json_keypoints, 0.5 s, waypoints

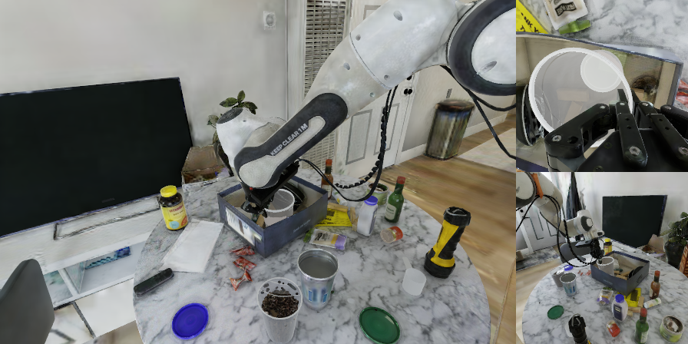R 702 106 129, 1 -30 -96, 1 96 -30, 8. Camera 229 528 591, 68 -58 -45, -66 -75 -5
{"arm": {"points": [700.7, 141.9, 243.4, 701.6, 93.0, 133.0, 701.8, 120.0, 124.6]}}

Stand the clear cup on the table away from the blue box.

{"arm": {"points": [692.9, 141.7, 368.1, 691.9, 76.6, 266.3, 692.1, 103.0, 253.6]}}
